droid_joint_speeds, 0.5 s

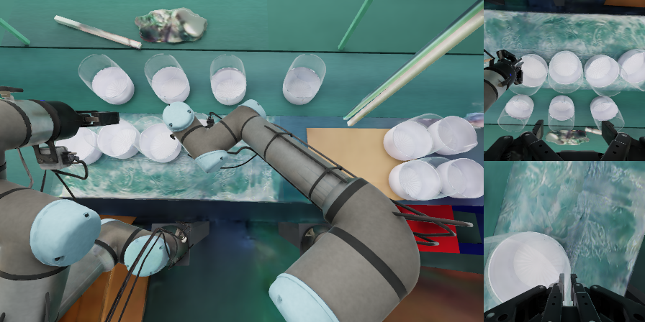R joints 129 -71 99 -118 -90 -65, 366 167 128, 0 0 -100, -97 -26 0, 11. L joints 73 -127 112 -102 -82 -15, 368 368 429, 48 0 -88, 0 100 0, 88. Camera 140 8 910, 23 0 -97, 0 -100 0

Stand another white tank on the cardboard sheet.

[0.00, -0.04, -0.05, 0.09, 0.00, 0.00, 1.00, 0.00, 0.00, 0.00, 0.00, 0.00, 0.00, 0.00]
